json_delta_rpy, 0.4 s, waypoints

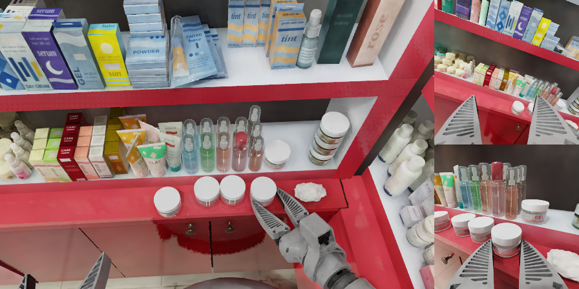R 570 -95 -28, 86 42 -31, 44 -90 0, 56. L 364 254 196, 94 -2 -34, 10 -94 32, 119. Camera 226 38 709, 57 -3 -82, -5 -100 0

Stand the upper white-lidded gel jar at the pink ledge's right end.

{"right": {"position": {"x": -0.4, "y": 0.3, "z": -1.0}, "rotation": {"roll": 0.0, "pitch": -0.3, "yaw": 0.1}, "grip": 0.58}}
